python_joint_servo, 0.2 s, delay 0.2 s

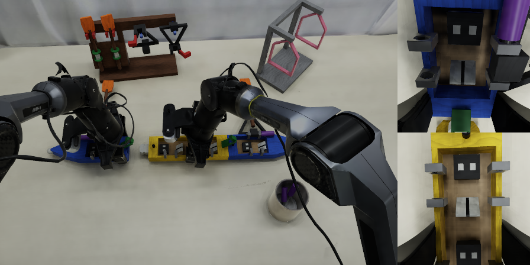R joints 36 132 -96 17 52 -66, 364 9 25, -1 27 -96, 100 2 -1, 58. L joints -11 120 -72 -15 45 -95, 363 174 26, 0 -19 -98, 100 3 0, 58. Camera -12 7 713, 52 -2 -85, -2 -100 2
right.servo_j([0.624, 2.302, -1.672, 0.298, 0.904, -1.153])
right.gripper.move(0.058)
left.servo_j([-0.194, 2.089, -1.252, -0.266, 0.781, -1.662])
left.gripper.move(0.058)

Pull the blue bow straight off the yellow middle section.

right.servo_j([0.623, 2.305, -1.692, 0.284, 0.933, -1.142])
right.gripper.move(0.070)
left.servo_j([-0.184, 2.041, -1.269, -0.242, 0.849, -1.661])
left.gripper.move(0.071)
